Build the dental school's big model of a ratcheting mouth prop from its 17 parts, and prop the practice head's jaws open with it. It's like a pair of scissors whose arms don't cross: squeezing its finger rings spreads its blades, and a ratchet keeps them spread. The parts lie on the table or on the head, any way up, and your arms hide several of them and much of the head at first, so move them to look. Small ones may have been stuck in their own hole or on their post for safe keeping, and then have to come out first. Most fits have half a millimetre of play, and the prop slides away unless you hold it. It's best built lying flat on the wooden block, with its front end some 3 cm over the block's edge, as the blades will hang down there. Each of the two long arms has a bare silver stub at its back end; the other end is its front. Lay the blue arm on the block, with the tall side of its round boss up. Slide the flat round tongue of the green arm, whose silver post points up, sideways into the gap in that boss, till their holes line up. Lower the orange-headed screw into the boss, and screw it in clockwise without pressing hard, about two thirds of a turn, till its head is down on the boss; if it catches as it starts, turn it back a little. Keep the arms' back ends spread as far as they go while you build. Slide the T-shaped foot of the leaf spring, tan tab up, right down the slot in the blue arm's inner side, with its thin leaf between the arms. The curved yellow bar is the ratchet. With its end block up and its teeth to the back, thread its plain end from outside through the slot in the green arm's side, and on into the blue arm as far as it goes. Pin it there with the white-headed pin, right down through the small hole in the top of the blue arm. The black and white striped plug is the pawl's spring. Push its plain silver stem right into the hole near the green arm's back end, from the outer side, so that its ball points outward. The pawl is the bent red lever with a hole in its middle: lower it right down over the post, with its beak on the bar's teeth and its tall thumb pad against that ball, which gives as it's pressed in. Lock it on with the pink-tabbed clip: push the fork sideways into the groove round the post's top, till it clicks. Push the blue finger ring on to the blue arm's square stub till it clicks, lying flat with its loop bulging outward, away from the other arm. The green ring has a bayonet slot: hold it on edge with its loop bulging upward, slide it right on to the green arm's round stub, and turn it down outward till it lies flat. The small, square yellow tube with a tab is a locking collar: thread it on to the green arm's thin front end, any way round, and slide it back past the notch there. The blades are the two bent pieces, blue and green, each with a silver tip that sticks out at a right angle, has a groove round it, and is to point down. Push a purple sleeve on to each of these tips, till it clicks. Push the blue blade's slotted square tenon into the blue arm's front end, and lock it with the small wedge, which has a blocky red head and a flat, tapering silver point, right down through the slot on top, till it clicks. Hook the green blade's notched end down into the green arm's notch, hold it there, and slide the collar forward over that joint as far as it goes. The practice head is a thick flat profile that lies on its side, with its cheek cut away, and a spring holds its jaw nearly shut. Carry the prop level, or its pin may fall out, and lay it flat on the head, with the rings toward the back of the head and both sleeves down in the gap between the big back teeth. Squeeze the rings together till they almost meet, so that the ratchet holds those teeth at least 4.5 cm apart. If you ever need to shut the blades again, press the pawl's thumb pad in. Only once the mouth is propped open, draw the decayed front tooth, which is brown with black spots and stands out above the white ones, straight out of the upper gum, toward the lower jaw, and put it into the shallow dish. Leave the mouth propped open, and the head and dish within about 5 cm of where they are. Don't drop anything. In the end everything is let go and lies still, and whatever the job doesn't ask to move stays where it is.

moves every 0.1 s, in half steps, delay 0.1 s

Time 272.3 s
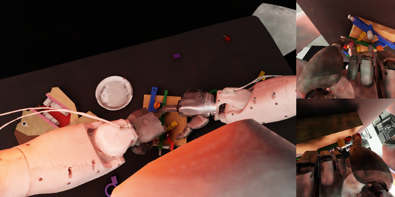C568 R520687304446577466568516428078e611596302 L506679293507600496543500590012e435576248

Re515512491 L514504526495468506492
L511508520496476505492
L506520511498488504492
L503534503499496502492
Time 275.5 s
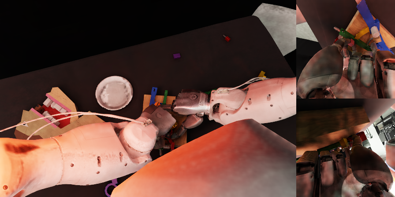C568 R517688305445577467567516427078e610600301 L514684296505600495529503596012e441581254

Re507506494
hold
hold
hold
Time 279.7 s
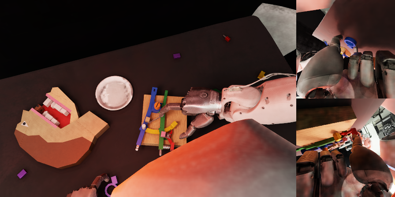C568 R523680303445577467567516427078e619595298 L472699253546585525451501587039e413599193

L499500502500500500465
L499500502500500500465
L500500500500500500465
L500488500
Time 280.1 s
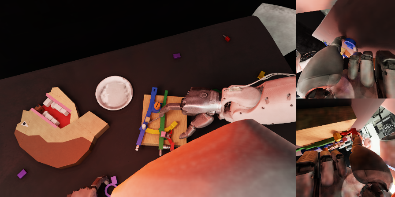C568 R523680303445577467567516427078e619595298 L472699253546585525451501587039e414599191

L500476500
L500484500
L500484500
L500476500e506492459
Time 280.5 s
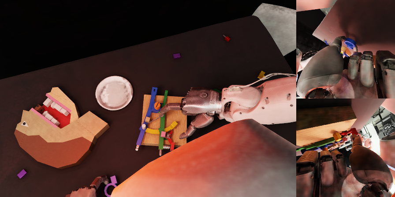C568 R523680303445577467567516427078e619595298 L472695253546585525451501587039e414597187

L497472501e506490452
L497486497
L500496500
hold
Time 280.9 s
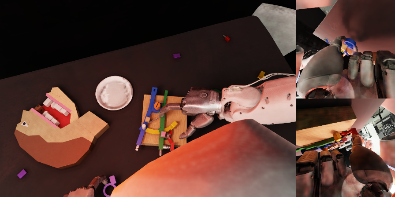C568 R523680303445577467567516427078e619594298 L472692253546585525451501587039e414596182

hold
R486490498505494494500 L505496509500508500490
R470478493508490488500 L509492519500516500490
R450474488513486482500 L516488532499526502490
R439480483517484477500 L522486539501534503490
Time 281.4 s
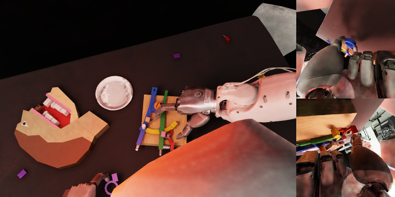C568 R517677302455583468573514433078e613591301 L474690257548586519461501592039e414596185

R428498480519480473460 L527480547501540503490
R420516479520478470460 L531478553501546503490
R429520481518480475470 L530480551501544503490
R442522482514482480489 L528482546499540502490
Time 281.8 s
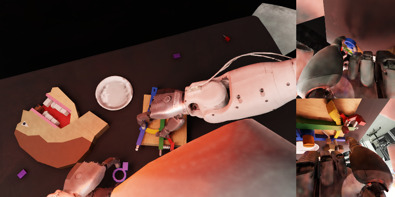C568 R501679299476594476583508445031e599589307 L479686267550586504492500600039e413595195

R471534491508490486495 L521488536499530502490
R496546494502494490500 L515494529502524501490
R509548500500498491500 L510512516500514500490
R500530504 L506528507
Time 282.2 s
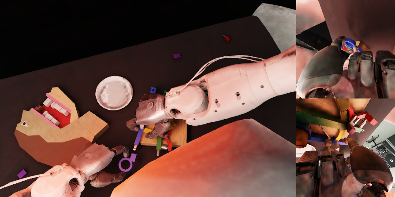C568 R497686298484596479586503450025e589590308 L483686273549587495510500599039e413595206

R503518503500500500475 L502520501
R500504500499500502475 L502504501
R500500500500500500491
R500500500500500500491
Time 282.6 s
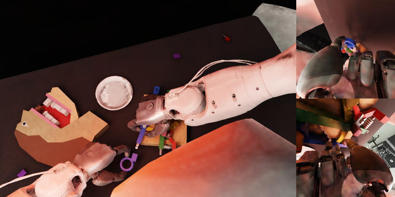C568 R498689298484596479586503450011e588592308 L483688273549587494510501599039e414596208

R500500500500500500491
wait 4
L501500503500502500490
L499500506
L499500506502502501490
L499502506
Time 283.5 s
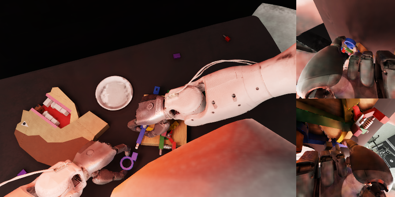C568 R498689298484596479586503450011e588592308 L483688274549587494511500599039e414596210

L499502508500502500490
L500500509
L501500507499504502490
L499502506
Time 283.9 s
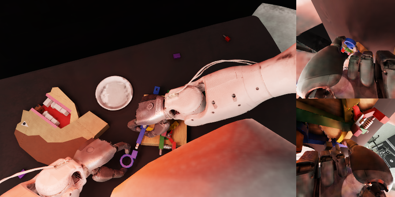C568 R498689298484596479586503450011e588592308 L483688276549587494513500599039e414596211

L498502504
hold
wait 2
L501500503
L501500507
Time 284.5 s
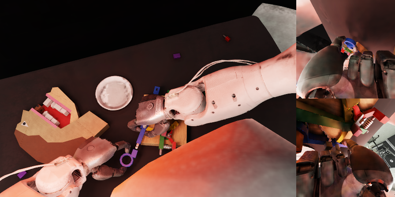C568 R498689298484596479586503450011e588592308 L483689277548587493513500599039e414596212

L503500508
L503500508500502500490
L501502507
L501502507502502501490
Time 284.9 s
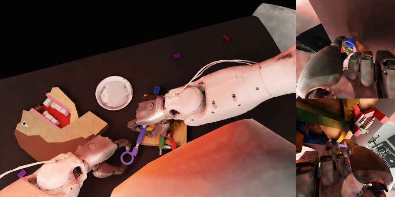C568 R498689298484596479586503450011e588592308 L483689278548587493514500599039e415596213

hold
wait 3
L501498503
L502498505
L503500508
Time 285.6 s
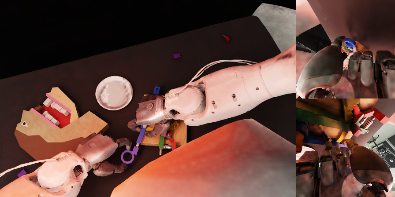C568 R498689298484596479586503450011e588592308 L483689279548587493515499599039e415596214

L503500508
L503500508
L503500508
L503500508
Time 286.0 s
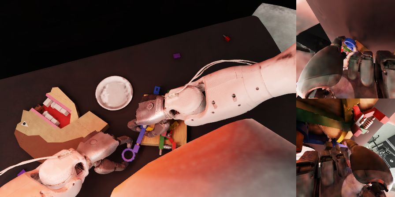C568 R498689298484596479586503450011e588592308 L484689281548587493515499599039e416596216

L503500508
L501500507
hold
hold
